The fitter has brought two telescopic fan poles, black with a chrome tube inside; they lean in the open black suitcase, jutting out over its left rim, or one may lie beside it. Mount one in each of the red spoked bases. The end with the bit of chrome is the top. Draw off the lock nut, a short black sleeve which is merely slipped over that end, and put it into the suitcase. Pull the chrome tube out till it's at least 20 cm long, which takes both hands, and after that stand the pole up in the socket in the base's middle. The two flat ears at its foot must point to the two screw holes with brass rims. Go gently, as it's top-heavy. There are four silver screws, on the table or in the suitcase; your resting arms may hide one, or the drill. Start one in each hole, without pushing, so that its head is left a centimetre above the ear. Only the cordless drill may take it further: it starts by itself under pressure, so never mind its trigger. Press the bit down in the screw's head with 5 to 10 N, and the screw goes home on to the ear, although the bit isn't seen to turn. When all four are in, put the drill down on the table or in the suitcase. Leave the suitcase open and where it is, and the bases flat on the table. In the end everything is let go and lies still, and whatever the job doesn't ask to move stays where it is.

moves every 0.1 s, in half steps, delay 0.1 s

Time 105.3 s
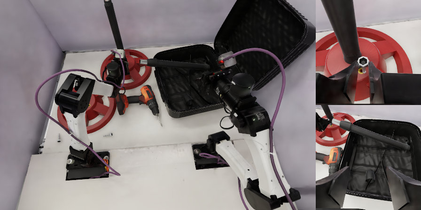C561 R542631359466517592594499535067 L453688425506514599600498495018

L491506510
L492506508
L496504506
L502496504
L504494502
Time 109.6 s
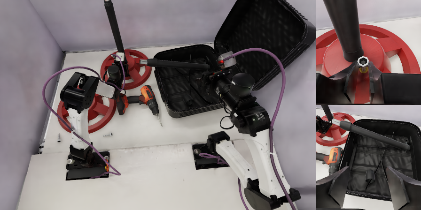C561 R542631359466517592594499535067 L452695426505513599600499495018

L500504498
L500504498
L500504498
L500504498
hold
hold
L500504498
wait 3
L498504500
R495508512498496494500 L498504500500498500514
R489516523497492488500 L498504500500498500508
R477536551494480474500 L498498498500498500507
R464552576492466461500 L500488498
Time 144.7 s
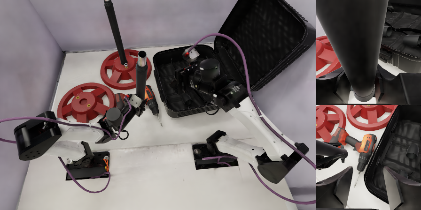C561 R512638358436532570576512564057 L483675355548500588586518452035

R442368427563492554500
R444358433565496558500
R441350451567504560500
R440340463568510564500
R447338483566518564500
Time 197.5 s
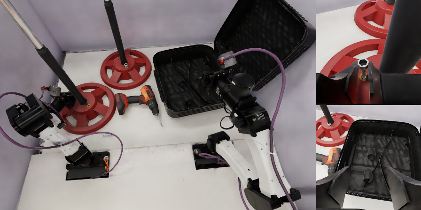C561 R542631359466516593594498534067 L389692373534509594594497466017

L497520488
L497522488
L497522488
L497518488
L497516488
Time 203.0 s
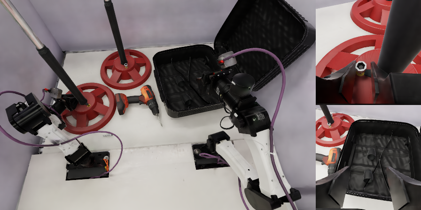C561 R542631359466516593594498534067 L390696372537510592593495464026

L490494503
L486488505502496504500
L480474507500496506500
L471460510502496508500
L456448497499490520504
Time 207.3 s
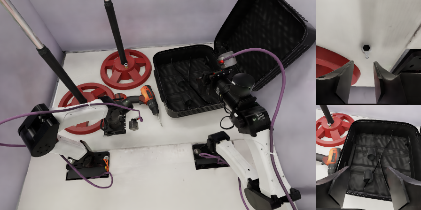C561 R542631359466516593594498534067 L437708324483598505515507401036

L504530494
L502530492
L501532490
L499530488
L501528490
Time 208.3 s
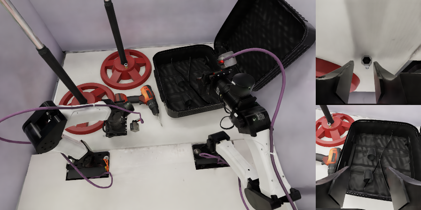C561 R542631359466516593594498534067 L438713324483598505516508402036

L499514488
L497514488
L497512490
L500506494
L504502498
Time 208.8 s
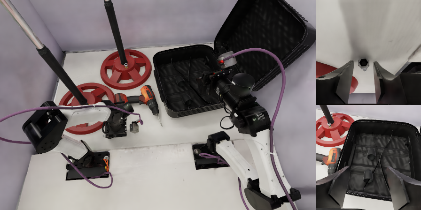C561 R542631359466516593594498534067 L437715323484599504516506401036

hold
hold
hold
hold
L498500500500500500464
L498500500500500500464
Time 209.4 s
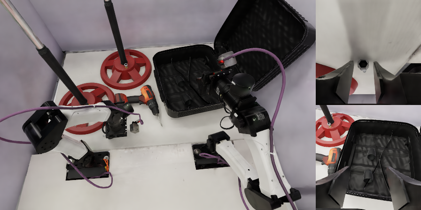C561 R542631359466516593594498534067 L438715323485599504516506401030

L498500500500500500475
L498500500500500500484
L500500500500500500483
L498500500500500500483
L500488500
L500476500
L498454504504496500490
L497430510508490498490
L495412526522474495490
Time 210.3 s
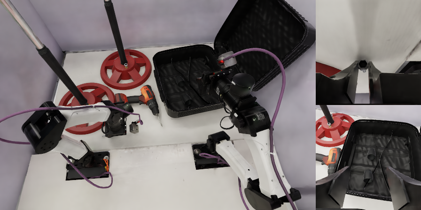C561 R542631359466516593594498534067 L437714322485599503516506402017

L486406539532460494490
L469418550544440495490
L459430560554426495490
L454442565562416494490
L454446571569410490490
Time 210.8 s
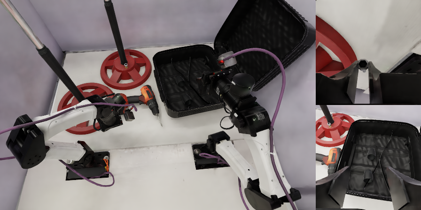C561 R542631359466516593594498534067 L436702328488598516539520410017

L454454575575408486490
L452460575579408483490
L452462573583410483490
L454458575587410481490
L453454577593410479490
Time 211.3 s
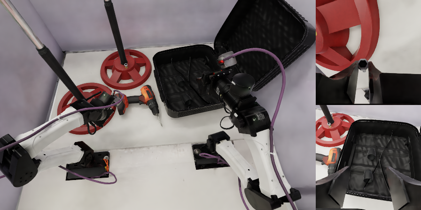C561 R542631359466516593594498534067 L428697338478586547580543458017

L451452577595410479490
L447448577599410480490
L448442575601410480490
L448440575603408480490
L448436571605408478490
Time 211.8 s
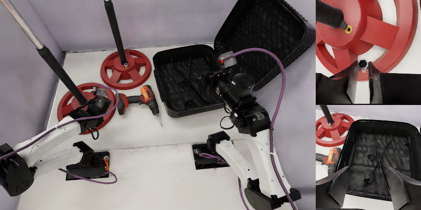C561 R542631359466516593594498534067 L421695348457562566589541519017

L450440565599414482490
L451444557595420483490
L457448546581434487490
L466452536569446490490
L475456525550464493490
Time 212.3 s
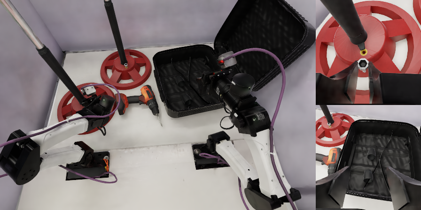C561 R542631359466516593594498534067 L414692359433537565573516566017

L481462515536474496490
L485464509526482497490
L488470505520486501490
L490472505518488503490
L490472505516490503490
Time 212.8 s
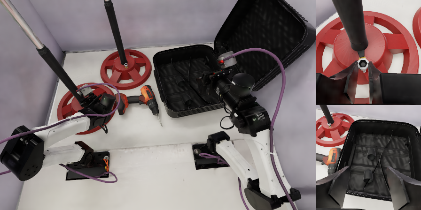C561 R542631359466516593594498534067 L413690361429532563567504574017

L490476505514490503490
L494482504510494503490
L496488502506496502490
L500492502
hold
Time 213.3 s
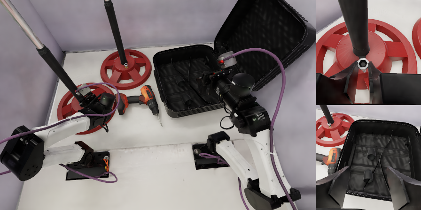C561 R542631359466516593594498534067 L412687362425526561563500577017

hold
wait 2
L498502504
L494504506
L489508509
L486514507498502502490
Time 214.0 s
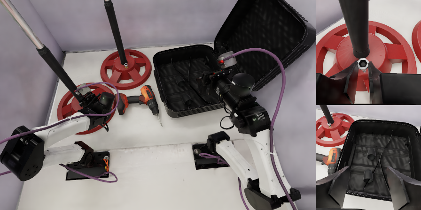C561 R542631359466516593594498534067 L411686362424525561562499578017

L486522507496504504490
L492522504494506504490
L496522506494508502490
L496524508494508502490
L496528504494508502490
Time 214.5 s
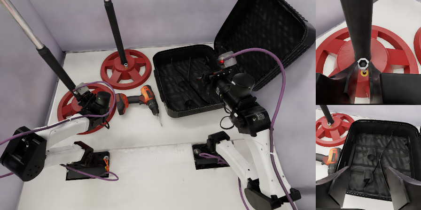C561 R542631359466516593594498534067 L408686364423523560561498579017

L498528502492508502490
L504524502494508500490
L504520502494508500490
L502522500492506500490
L502522498492506502490
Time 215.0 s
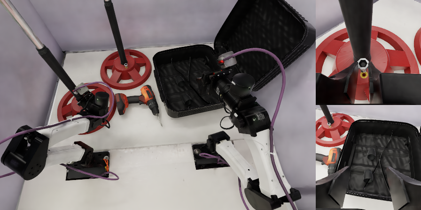C561 R542631359466516593594498534067 L407687364423522560561498579017

L502522496490506501490
L502520496492506502490
L502514498494504500490
L500508500
hold
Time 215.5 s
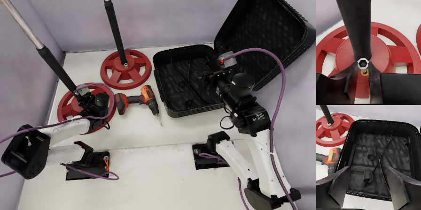C561 R542631359466516593594498534067 L408689364425524561563501577017

hold
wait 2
L500500500
L500502500
L500506500
L500510500
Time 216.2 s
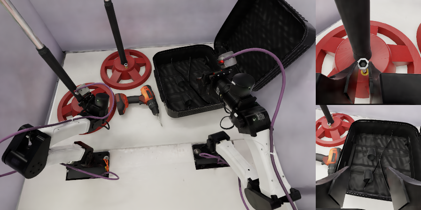C561 R542631359466516593594498534067 L408690364425525561564502577017

L498514500
L498516500
L498514500
L498516498
L498516498
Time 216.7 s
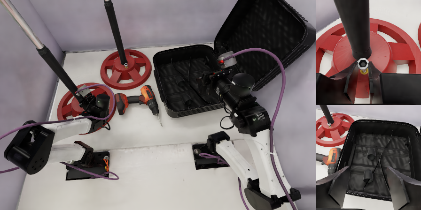C561 R542631359466516593594498534067 L408693364425525561564502577017

L498514498
L498512498
L496510498
L498506498
L498504498
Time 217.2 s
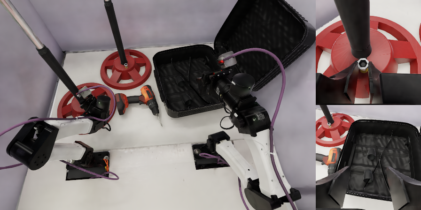C561 R542631359466516593594498534067 L408695364425525561564501577017

hold
hold
hold
hold
R490508503498494496500 L498500498500500500514
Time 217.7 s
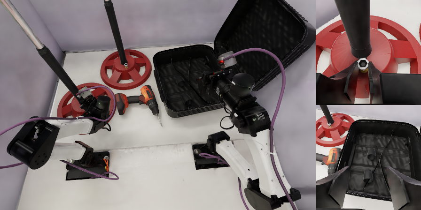C561 R542631359466516593594498534067 L408696364425525562564501577017

R478518507496490492500 L498500498500500502508
R449540513489476483508 L500496498500500502508
R425560522484466473508 L502488500
R402586532478458461510 L512474497
R390600538477452453505 L518460493
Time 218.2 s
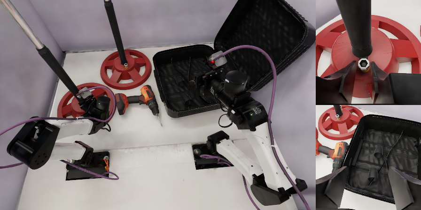C561 R535634359458521588590496544074 L407696364425525562564502577026

R384604537479448451507 L531430486502508500500
R382600537481448451505 L539406484504516498500
R380590535485444453507 L542382472500534498500
R372574535486440457505 L540370464496548502500
R368562534488436461506 L542358462492568506500
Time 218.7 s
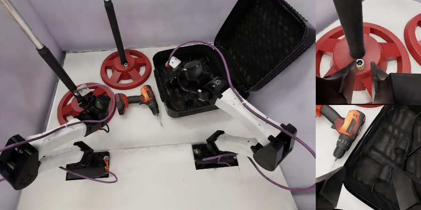C561 R509662366446559560564483575085 L413681361433524570571496570026

R366562532486434463500 L550354463487584511500
R370574527482434463500 L556356465483596515500
R379588519476434461500 L564358466483604519500
R387596514472436458500 L568378468483602521500
R391600510470436458500 L568396466485598519500
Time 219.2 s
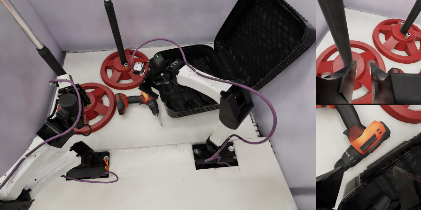C561 R482679374447579532529482594089 L418649353468521593594492534026

R408592501472440460500 L570428468485586513500
R424586492472446464500 L570450472487574509500
R457564480476456471500 L565478480490558505500
R475544475479466477500 L555492485492544504500
R500522470483476483500 L541492486498530500500
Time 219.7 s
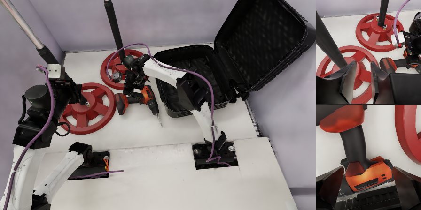C561 R462697379458590509499490599089 L421636348498525597600499503026

R510506471485484489500 L527482490502520498500
R512500471488488493500 L519476491504514498500
R512498473488492495500 L514476493504510498500
R507500476490494497500 L512476495506508498500
R507500476490494497500 L508484496504504498500
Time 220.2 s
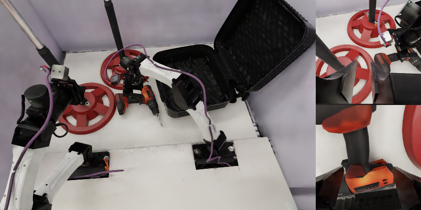C561 R462700378463593503491494599089 L425637346509528596600500491026

R505498480492494498500 L504494500
R503498486494496498500 L502496500
R500496492
R498498498
hold
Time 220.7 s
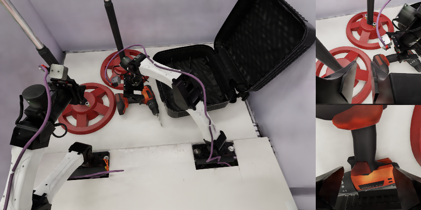C561 R463699375464593498489498599089 L426635346510527596599499489026

R500504502
R500504502
R500504502
R500504502
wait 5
R498504500
R496510498500500502500
R492520496500500504494
R488532491498498506494
